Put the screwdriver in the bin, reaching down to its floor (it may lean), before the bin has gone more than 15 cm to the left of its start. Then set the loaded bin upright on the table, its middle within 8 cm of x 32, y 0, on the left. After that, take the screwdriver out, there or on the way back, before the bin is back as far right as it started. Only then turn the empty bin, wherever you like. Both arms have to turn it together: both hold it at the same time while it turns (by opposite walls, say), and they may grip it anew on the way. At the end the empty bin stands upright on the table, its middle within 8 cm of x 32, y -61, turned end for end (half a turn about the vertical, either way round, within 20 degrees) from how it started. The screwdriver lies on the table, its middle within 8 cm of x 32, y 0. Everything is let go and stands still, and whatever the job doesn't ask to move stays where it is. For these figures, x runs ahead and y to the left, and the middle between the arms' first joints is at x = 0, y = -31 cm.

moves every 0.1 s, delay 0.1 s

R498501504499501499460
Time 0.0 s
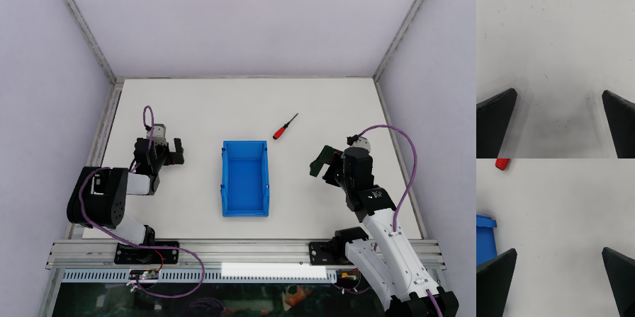C561 R566703356493559581593533483087 L434726390512540591599495490087

R496502507499502499460
R489504519496505497468
R482503531496508495495
R480497538498510495500
R481489547502514496500
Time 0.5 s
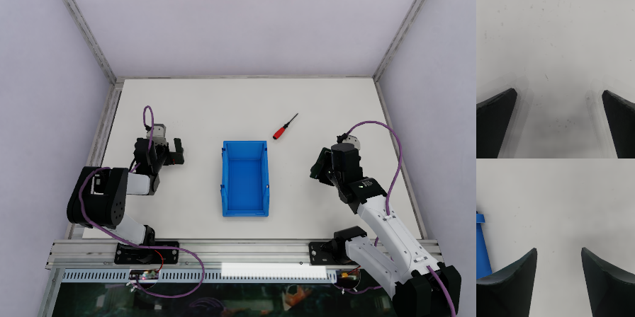C561 R561711359498571571595524479044 L434726390512540591599495490087

R482484550504516497500
R480481553505517497500
R484483544505514498500
R484487541503514497500
R484489540501515497500
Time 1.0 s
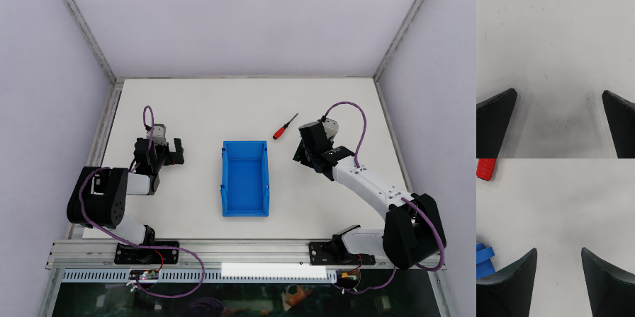C561 R554713373512574566592516465044 L434726390512540591599495490087

R478491545499515496500
R484495533499513496500
R487498528497513496500
R487498528495514495500
R483496535494514495500
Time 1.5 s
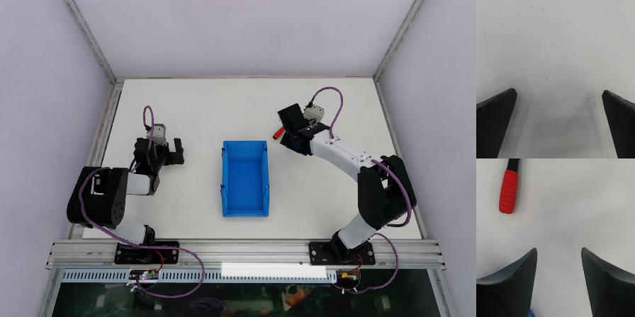C561 R546713388522577560588511453044 L434726390512540591599495490087

R487498525496512495500
R492500515495511495500
R495498510495510495500
R493495516496509495500
R493497514497508495500
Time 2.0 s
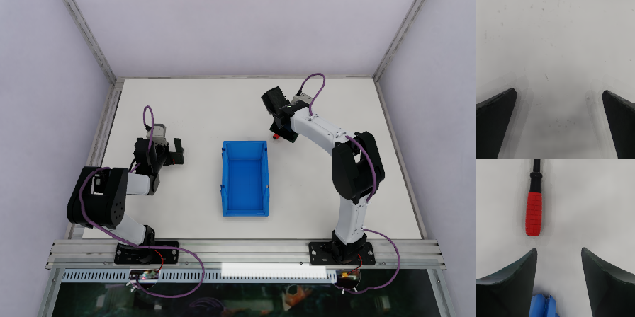C561 R539715400530581551582505443044 L434726390512540591599495490087

R497498507497507495500
R498497504497506495500
R499495504498506495500
R498494506499505496500
R499495505499505495500
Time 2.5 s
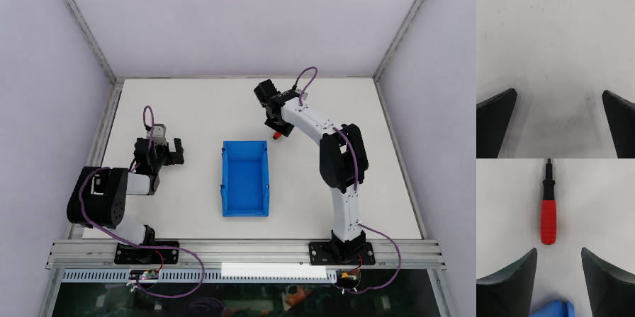C561 R537717403534583545579502439044 L434726390512540591599495490087

R499495504499504495500
R499495503500504496500
R500495501500503496500
R501494500500503496500
R501493500501502496500
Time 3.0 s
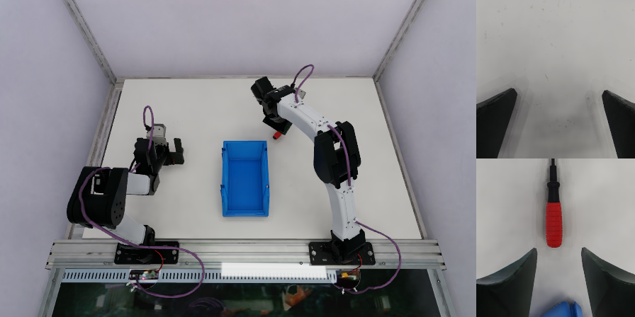C561 R536717404535583542577499437044 L434726390512540591599495490087

R501493500501502496500
R502494499501501496500
R502493500502501496500
R501493500502501496500
R501493500502501496500
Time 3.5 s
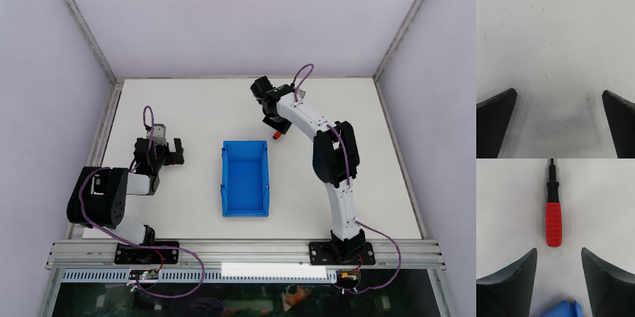C561 R536717404536584542577499436044 L434726390512540591599495490087

R501493501502501496500
R502493501502501496500
R502493501502501496500
R502493501502501496500
R502493501502501496500
R502493501502501496500
R501494501502501497500
R501497500
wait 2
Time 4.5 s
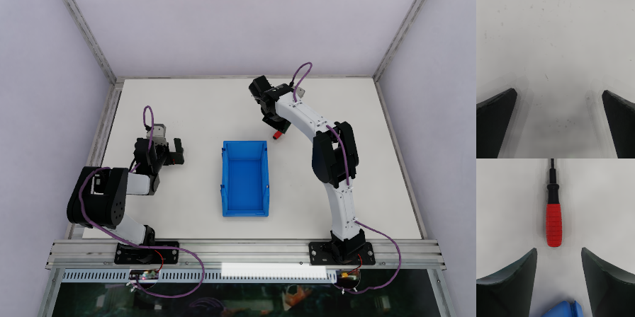C561 R536715405538582543577498436044 L434726390512540591599495490087

hold
R502507501
R503513502
R504527505
R506542508500499500500
R507539508
R506535509
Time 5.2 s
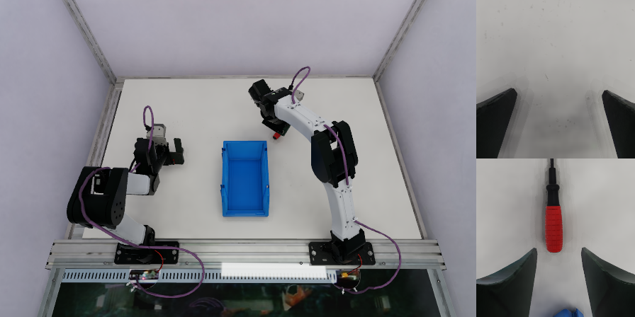C561 R536724404539582542577496436044 L434726390512540591599495490087

R505527512
R505522511
R505521507
R505519504
R505517503
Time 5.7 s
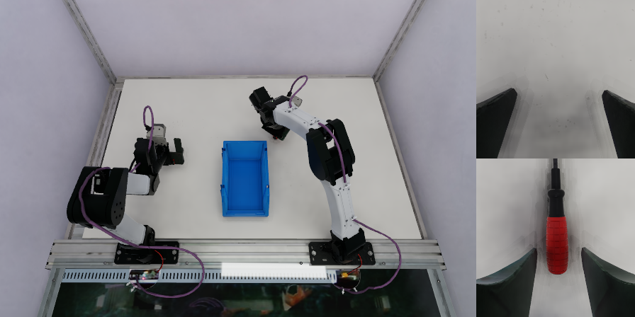C561 R537731407538581544577498436044 L434726390512540591599495490087

R505515503
R505515502
R505513501498499500460
R506512500498499500460
R506512499498499500469
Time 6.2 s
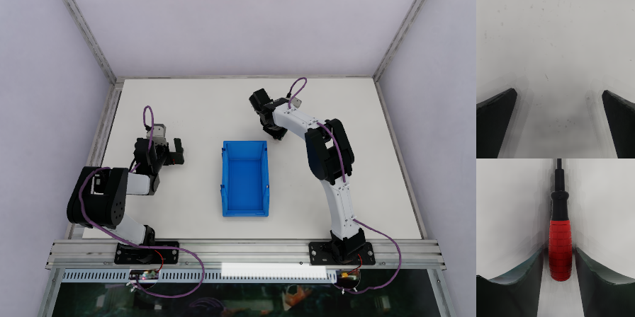C561 R537732408538581545577499436021 L434726390512540591599495490087

R505512499497499500479
R505512498497499500479
R505512498497499500479
R505508499
R505504499
R505486498
R505467499
R503445497498498501490
R501429495499497501490
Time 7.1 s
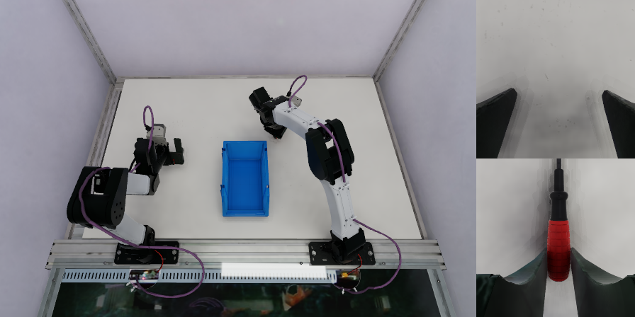C561 R536726408539581544577498436022 L434726390512540591599495490087

R497426479499494501490
R491423466499490501490
R487434456499488501490
R480445454499486502490
R479459455499486502490
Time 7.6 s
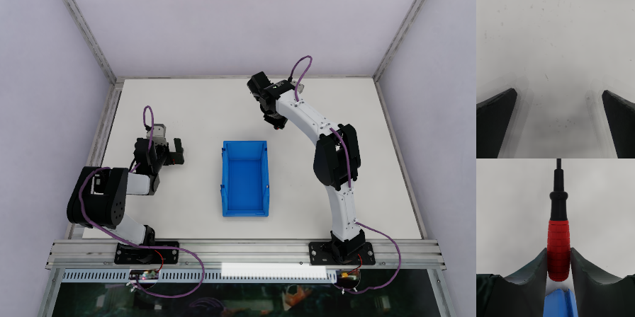C561 R532704400535580548582498443022 L434726390512540591599495490087

R488477466498489501490
R490489463497489500490
R488494461497488500490
R483494455497486501490
R483490466499488503490
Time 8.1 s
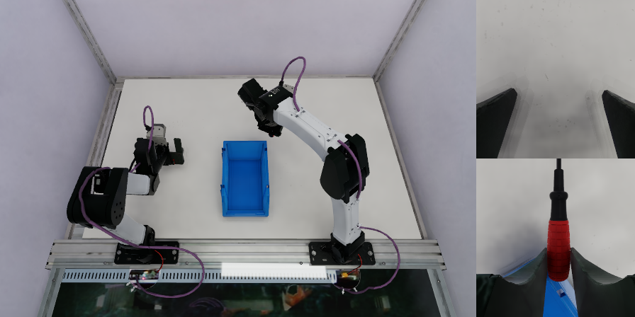C561 R527700386531581550589494454022 L434726390512540591599495490087

R482489467501488504490
R483492467501489504490
R480495460500487503490
R481494469500489504490
R481493469501489505490
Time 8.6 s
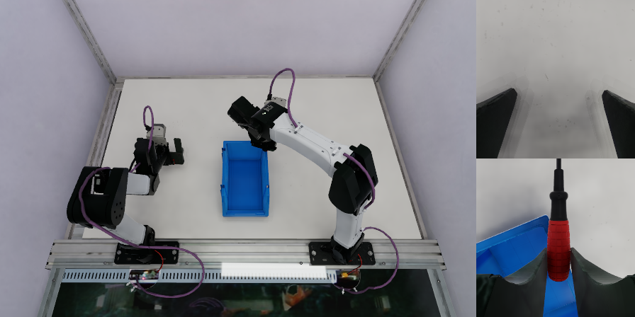C561 R519698372523581554595494468022 L434726390512540591599495490087

R483495468501490505490
R480496460500488504490
R481495468500490504490
R481495468500490505490
R485497469500492504490
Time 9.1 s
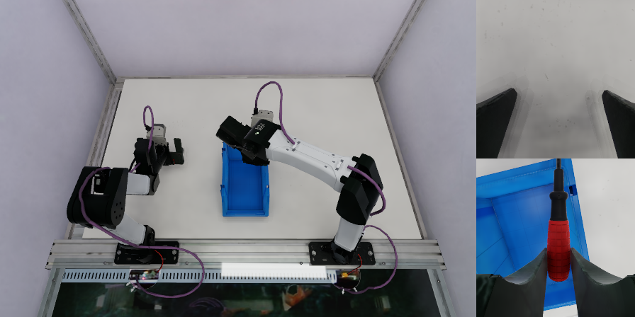C561 R512698360515581557598494482022 L434726390512540591599495490087

R486497467500491504490
R485495469500492504490
R489496474500493504490
R493497480500495503490
R496497482499496503490
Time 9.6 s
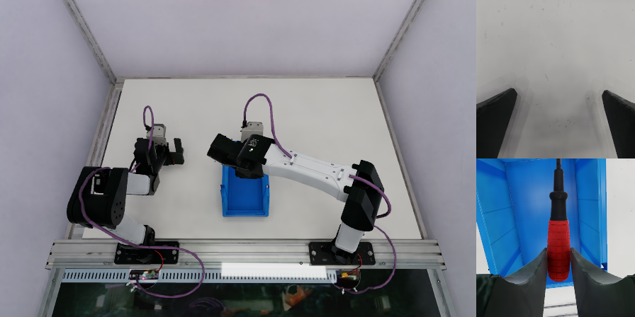C561 R506698350508581558600495493022 L434726390512540591599495490087

R497497485499497503490
R498497487499497503490
R499497487499498502490
R500497487499498502490
R500497487499498502490
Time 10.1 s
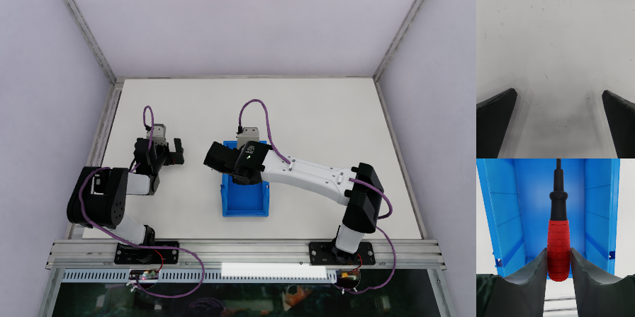C561 R503698346505581558600496496022 L434726390512540591599495490087

R501497489499498502490
R502497492
R504497494
R505497495
R505497495
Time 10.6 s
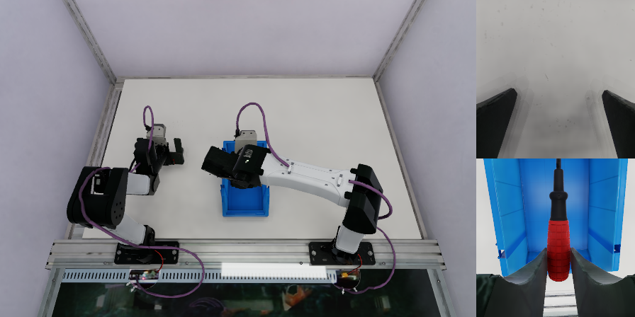C561 R502698345504581558600496498022 L434726390512540591599495490087

R505497495
R505497495
R503497496
R501498497
R500501498
R500503498
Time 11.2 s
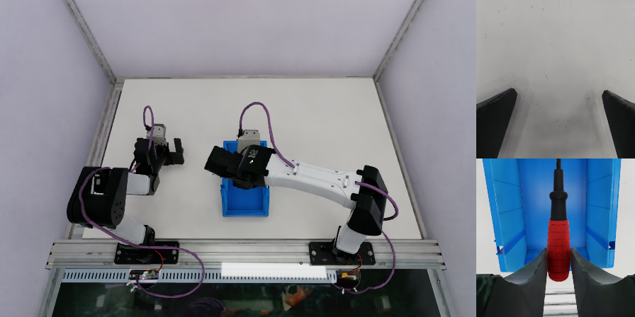C561 R504696344503581559600498498022 L434726390512540591599495490087

R499503498
R499503498
R499503498
R499503498
R499503498
R500503498
R500503498
R500503499
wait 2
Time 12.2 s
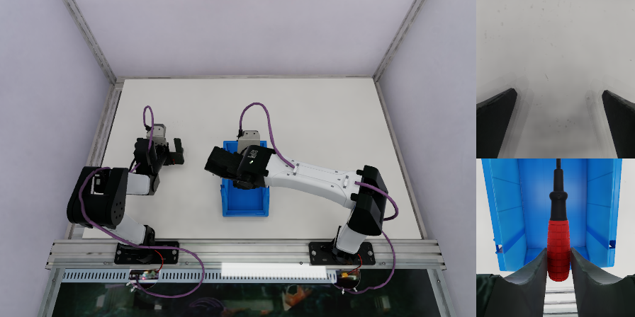C561 R504697343503582558600498498022 L434726390512540591599495490087

hold
R500508498500499500490
R500515496500498500490
R500528496
R496534497501497503490
R492538500502497504490
R489525502502498506490
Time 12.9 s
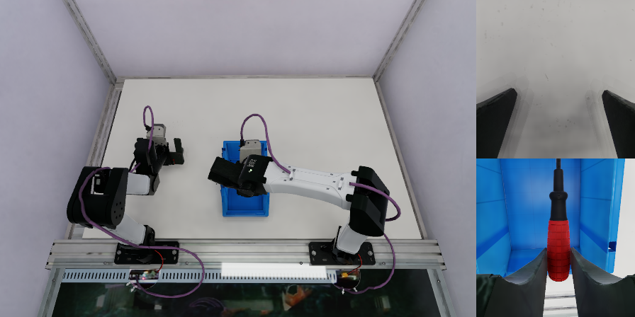C561 R508709341507583556600492500022 L434726390512540591599495490087

R485525504503498507490
R485529505503499506490
R488536505502499504490
R489537505502499503490
R488537506502499503490
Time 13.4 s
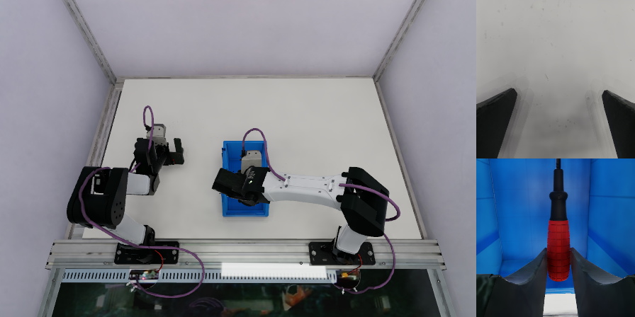C561 R507721340504582557600495500022 L434726390512540591599495490087

R489530505502499503490
R489522505502499503490
R489515505502499503490
R491513505502499503490
R493513504501499501515
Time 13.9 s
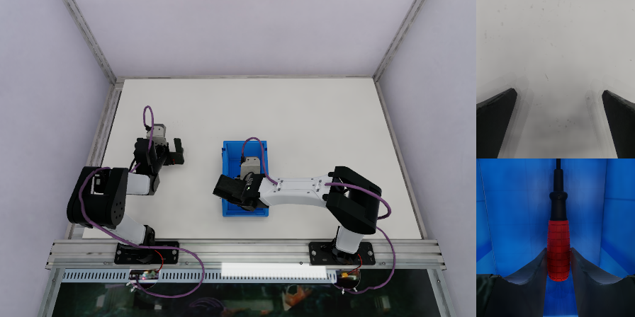C561 R506728341502582557600498500022 L434726390512540591599495490087

R495514503501499500515
R495511503501499500514 L502498499499500500471
R496509503 L503496498499500500471
R497507502 L512485492495500500479
R497505502 L521472487493499500500
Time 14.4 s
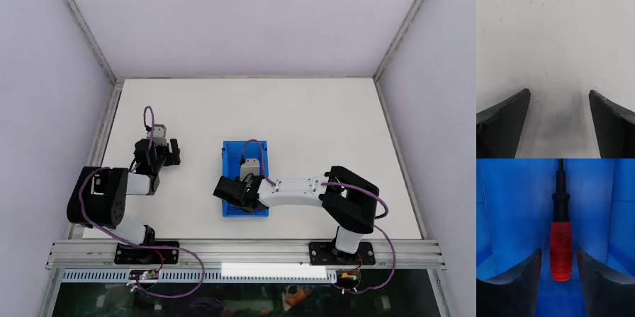C561 R505730341501582558600499500035 L435728388511544589599495490058

R498505502 L526462486493499500500
R498501502 L526458487491498500500
R498497502 L522468482486496500500
R498493502 L522476476482495501500
R498493502 L515484478485495501500
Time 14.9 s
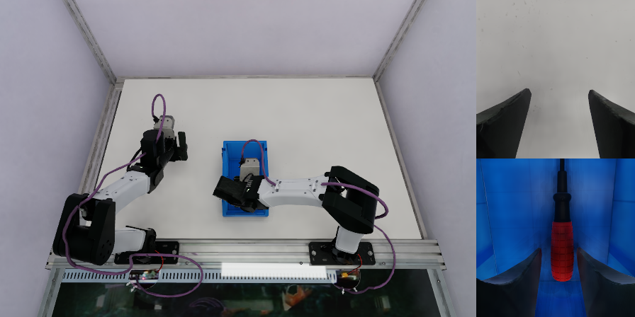C561 R505730341501582558600498500035 L447712384514550586599494488058

R497477502 L521478472483494501500
R495461503 L527470467480494501500
R495447504 L535467465480495501500
R497441505501498502500 L533471465481494501500
R503444504500497500500 L525488463479492502500
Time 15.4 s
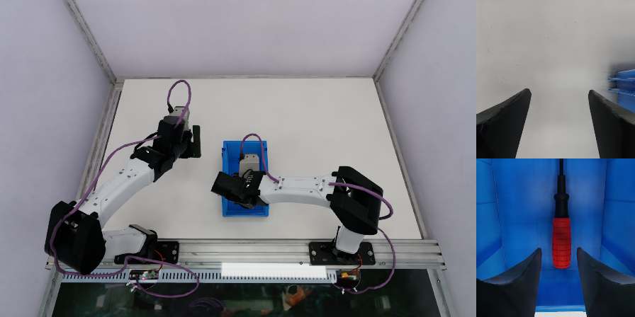C561 R504719341500581558600500500035 L462698376515563576599491488058

R506461503499497498500 L512503469481492504500
R515466506498495497500 L513505472482493504500
R522467509498492497500 L515503473484493503500
R526460513498490498500 L524499473484494502500
R519463512499491499500 L519498479488495501500
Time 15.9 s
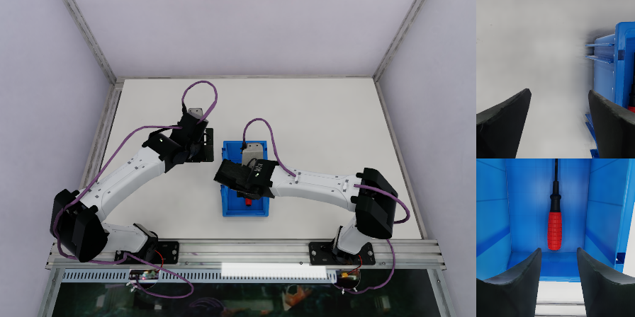C561 R509707343498583556600498505035 L471699366511579560599491493058

R521467513498488499500 L517498479488495502500
R525474514497486498500 L517499477488495502500
R532475517496484498500 L525497475487496501500
R526478514498486499500 L519497479489496501500
R528486512497483498500 L514498481490496501500
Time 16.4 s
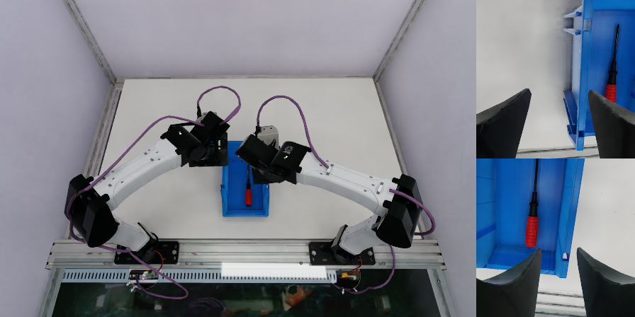C561 R520695348492584554599500515035 L480699359509587549600492497058

R530494513496481497500 L512498482490496501500
R537499516495479496500 L516497481490497500500
R529499515497482498500 L514498484492499500500
R526498513497480499500 L508498487494499500500
R524500513498478499500 L503498490496499500500
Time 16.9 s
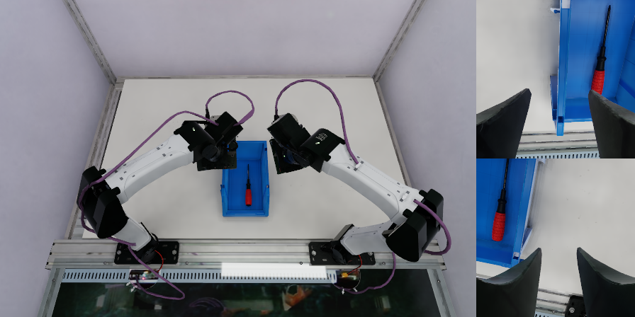C561 R534693353486587548595499530035 L485700355507591542600492500058

R527501516497479499500 L503496492497499500500
R526501516498481499500 L503496493
R519499513499482500500 L503495494
R514499509499483500500 L503496495
R511499508499485500500 L503496495
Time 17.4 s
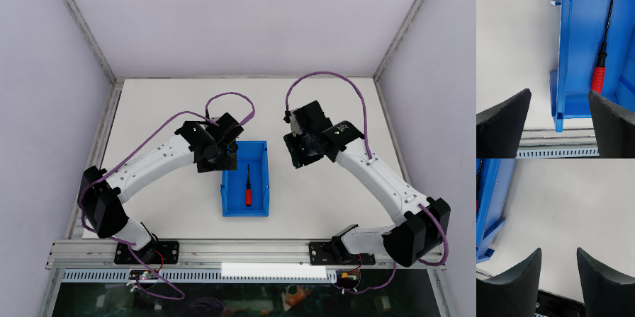C561 R545694357481589542590499545035 L485700354507591541600492501058

R509498508500488501500 L503496495
R507498508500489501500 L503496495
R506497509501491501500 L503496496
R505497509501492501500 L503496496
R502497509501493501500 L502497496
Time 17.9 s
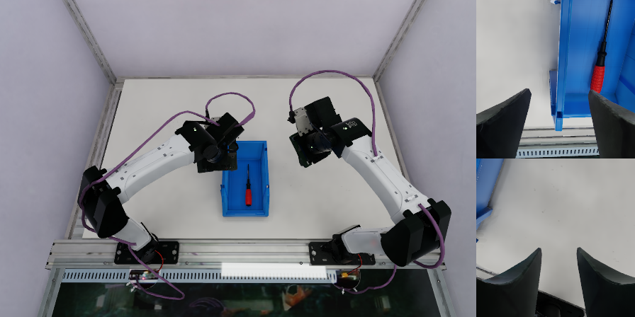C561 R549694358478590538585499552035 L485699354507591541600492501058

R502497509501494501500 L501498496
R503497510501494502500 L501498496
R502496510501495502500 L501498497
R500496510501496502500 L501498497
R497496508501496502500 L501498497
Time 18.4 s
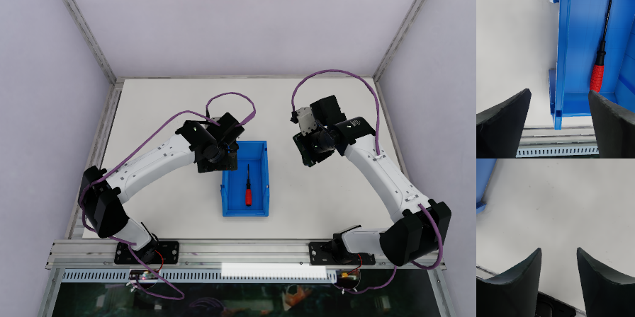C561 R551694359477590537583499555035 L485699354507591540600492501058

R496496508501497502500 L501498497
R496495509501498502500 L501498497
R497495509502498502500 L501498497
R496495509502498502500 L501499498
R496494510502498502500
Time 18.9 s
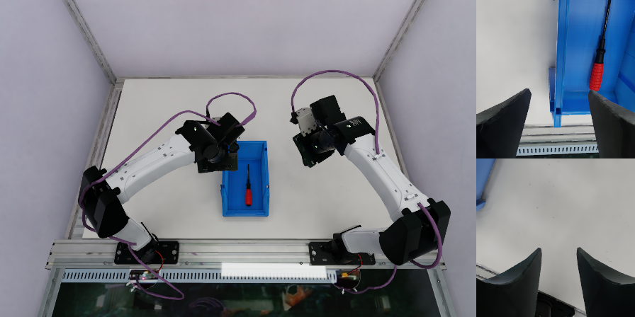C561 R551695358477590536583499556035 L485699353507591540600492501058

R496494510502498502500
R497494510502498502500
R496494510502498502500
R496494510502498502500
R496494510502498502500
R496494510502498502500
R496493510502498502500
R497494509502498502500
R498496506
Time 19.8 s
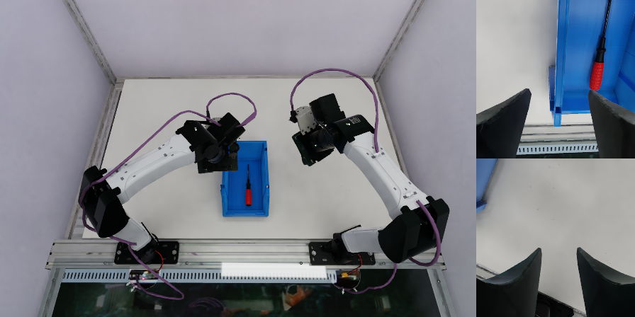C561 R551694360476590536582499557035 L485699353507592540600492501058

R499497504
R499497504
R499498504
R499497504
R499497504
R499497504
R499498504
R499498504
R499498504 L501507501
R499498504 L502514502
R499498504 L503529504
R499498503 L503543504
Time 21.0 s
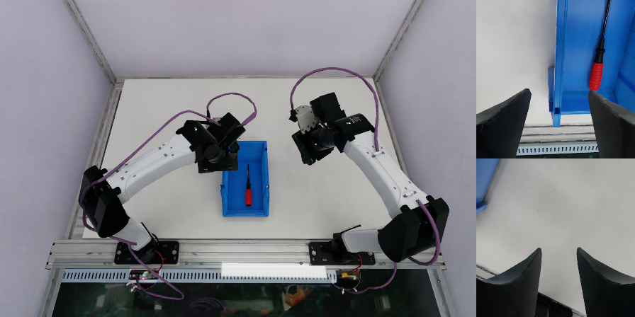C561 R551694360475590536582500558035 L486700353507591540600491501058

R499498503 L502540503
R499499502 L503535505
R500499502 L505528507
R500499502 L503523506
R500499502 L501520503
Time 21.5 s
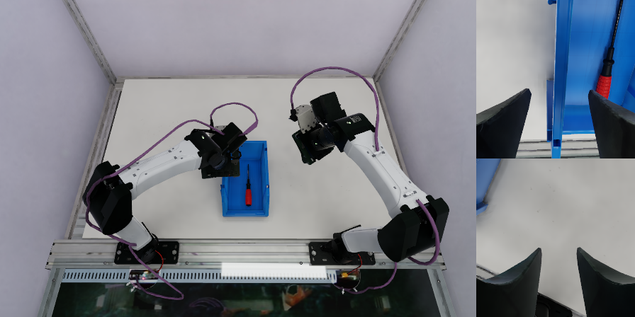C561 R551693360475590536582500558035 L487712354506592539600493501058

R499499502 L500513503500500499460
R499499502 L499509502500500500460
R499499502 L497509500500500500460
R499499502 L496509500500500501479
R499499502 L496509500500500501486
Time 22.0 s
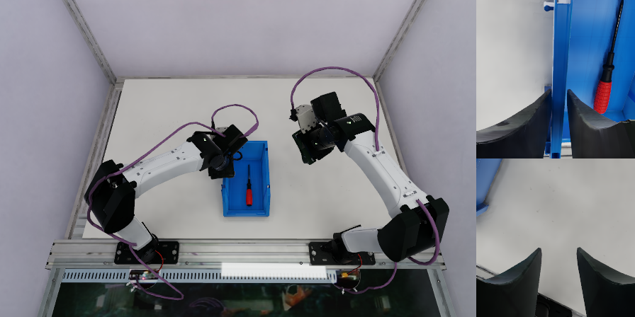C561 R551693360475590536582500558035 L488714354508592540600491501009

R499499502 L495508500500500501491
L495508500500500501492
L495508500500500501492
L496502500500500500492
L496496500500500498492
L495488500500500495492
L494480500500500493492
L487480503500500493492
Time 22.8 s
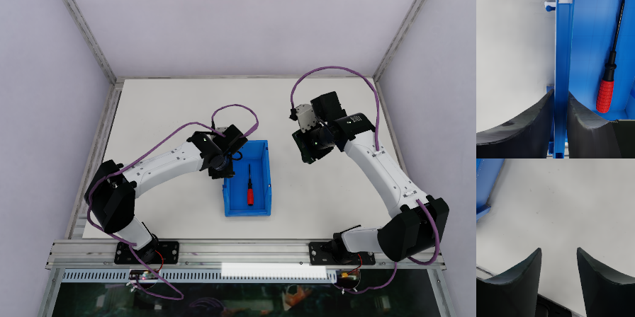C561 R551693361475590537582500558035 L488713354508592539600491501009

L480481505501500493492
L471483510502501494492
L463486513503502495492
L469487512503503495492
L468488513504504496492
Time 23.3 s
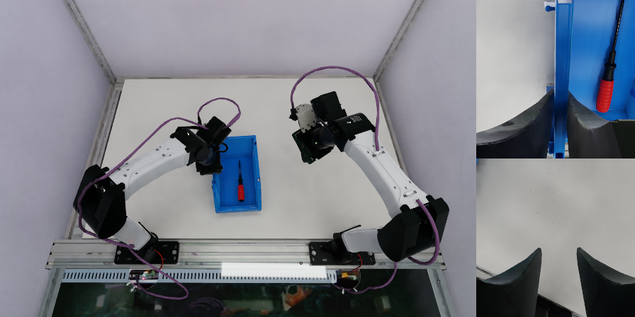C561 R551693361475589537582500558035 L475711358508593537599489506009

L469488514504504495492
L465488515504505495492
L475488513505504495492
L475487514506505496492
L474488514506506497492
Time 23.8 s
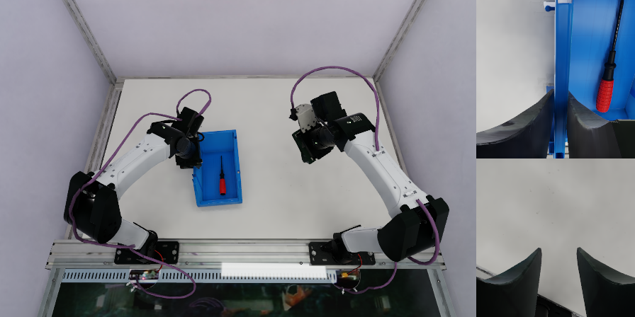C561 R551693361475589537582500558035 L461711363507593536599490507009

L467489516505506497492
L472489515505504498492
L473489514506505499492
L473488514506506499492
L467488517505506499492
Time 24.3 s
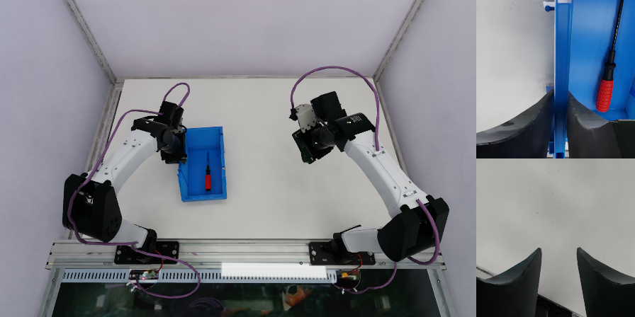C561 R551693361475589537582500558035 L449711367506594535600492505009

L472488516505504498492
L473488517505505498492
L473488519505506498492
L468488523505506498492
L462493524505504498492
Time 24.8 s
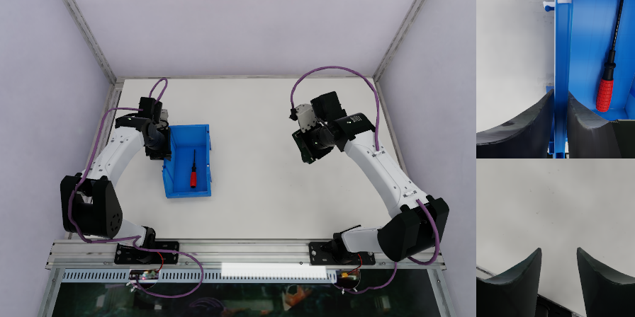C561 R551693361475589537582500558035 L434711371504594535600493506009

L463497523505505498492
L475504519505506497492
L483510517506506498492
L492511513505505499492
L497513509504504499492
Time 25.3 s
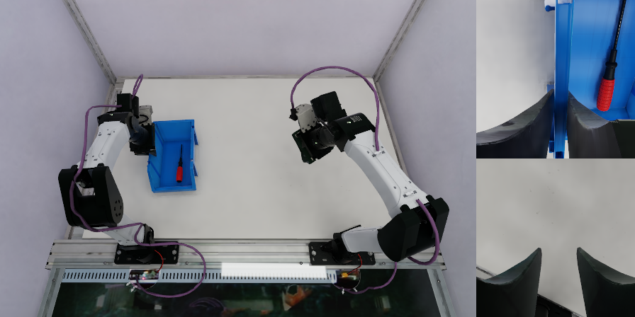C561 R551693361475589537582500558035 L424713377506593537600492504009

L500511504503503498536
L500511503502503498536
L500510502501502499530
L499505502
L499497501
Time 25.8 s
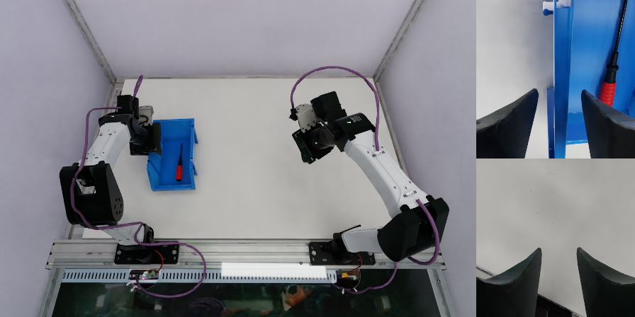C561 R551693361475589537582500558035 L424715378507592538600491503043

L499490500
L500474499
L500457499
L509453490
L519457477500502499500
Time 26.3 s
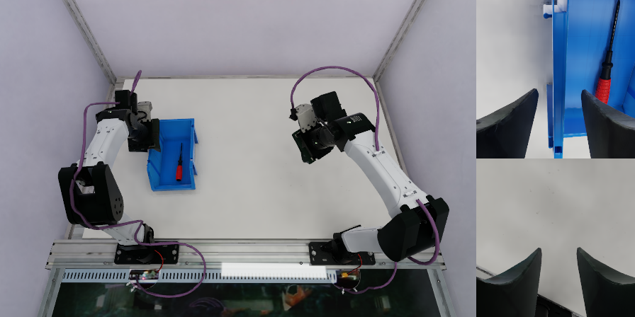C561 R551693361475589537582500558035 L424707380507591540600492502043

L529476462497503498500
L532485458497502499500
L528494462
L521503466496498500500
L515506471496497500500
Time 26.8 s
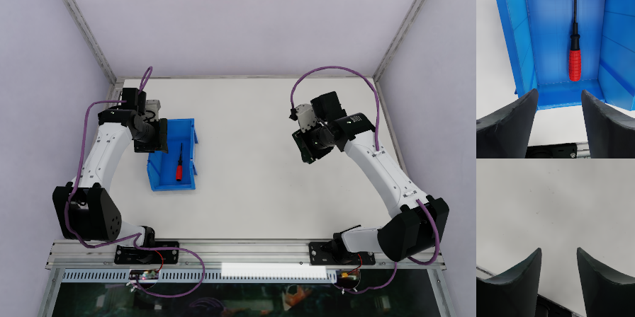C561 R551693361475589537582500558035 L436701369511592538599489496043

L511505478497497500500
L509504480498498501500
L507502482
L505501484
L503501485
